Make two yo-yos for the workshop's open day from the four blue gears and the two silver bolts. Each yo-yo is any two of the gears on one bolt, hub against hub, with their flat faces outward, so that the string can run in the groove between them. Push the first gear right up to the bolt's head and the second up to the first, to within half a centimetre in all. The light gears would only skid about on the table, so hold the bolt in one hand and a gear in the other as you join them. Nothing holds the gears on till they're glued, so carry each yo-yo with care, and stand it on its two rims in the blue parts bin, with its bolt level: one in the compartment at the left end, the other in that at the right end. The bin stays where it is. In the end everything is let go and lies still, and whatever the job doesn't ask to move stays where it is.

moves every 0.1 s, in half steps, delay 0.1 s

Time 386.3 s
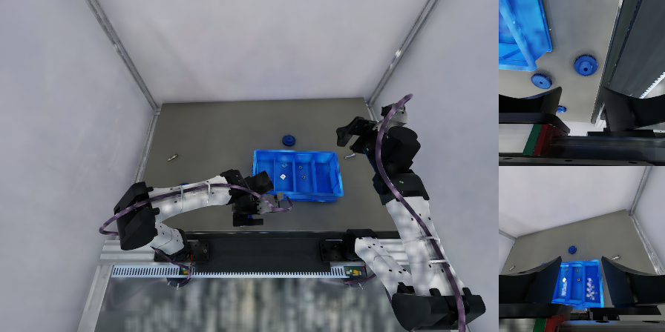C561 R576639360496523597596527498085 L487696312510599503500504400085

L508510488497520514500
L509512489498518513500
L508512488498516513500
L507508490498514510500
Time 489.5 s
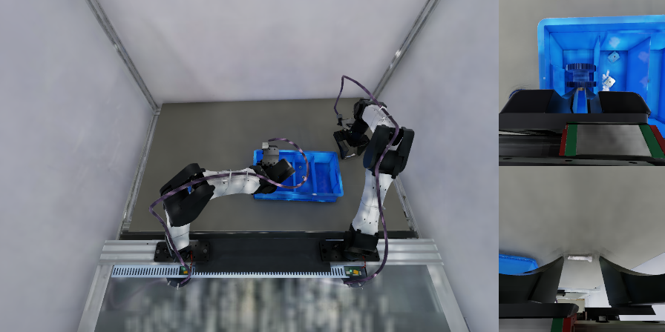C561 R605713381501600500596499526069 L508702354503570572600501495012

R500500500500500500460 L499500499499500501513
R500502497499500501460
R500502494499502501460
R502502496499500501460
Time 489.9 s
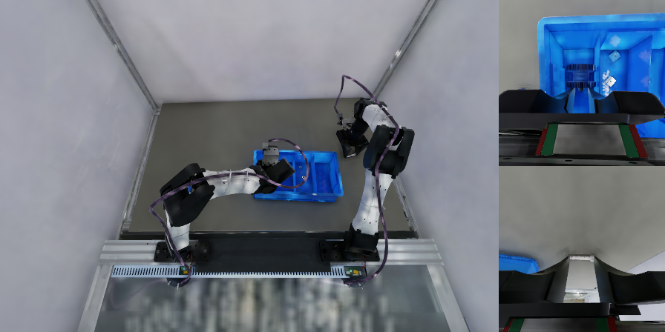C561 R606712382501600501596499526050 L507702354503570571600501494025

R502502496
R502502496
R502502496
L503492500
L503486497
R500496497 L503460492
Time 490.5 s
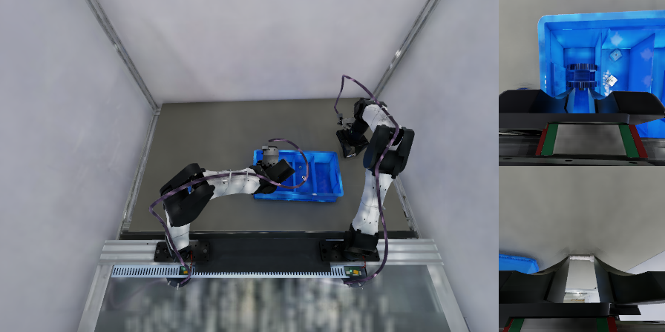C561 R606712382501600501596499526050 L507702354502571571600502494025

R499488499 L505434487
R499484499 L505402490
R499478501 L503378492505498493500
R501476504 L503374492506500492500
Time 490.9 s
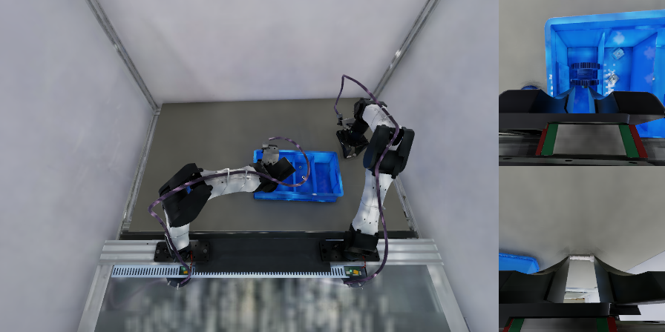C561 R605712381501600500596500526050 L506698353500572569600505495025

R500480506501536499490 L478388488499500499540
R501484504501570499490 L451408483490500507540
R500488506501574499490 L447432484488500508540
R503494503501582499490 L431450485484500512520
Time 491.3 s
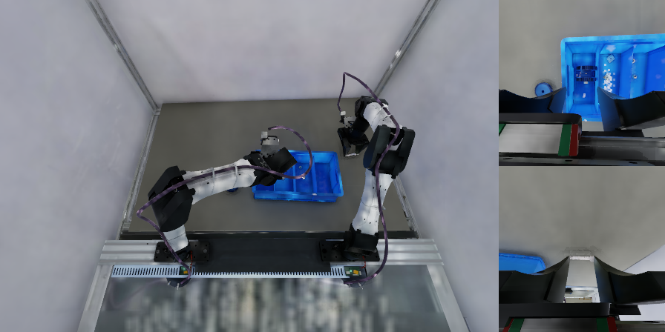C561 R605709382501600500599499512050 L504684352500573568600505494066

R504500499500586500490 L416462488481500515516
R504502499500592500490 L406466486477500519506
R504502502500598500490 L400466486475502517500
R503502500500600500490 L402466485474504516500
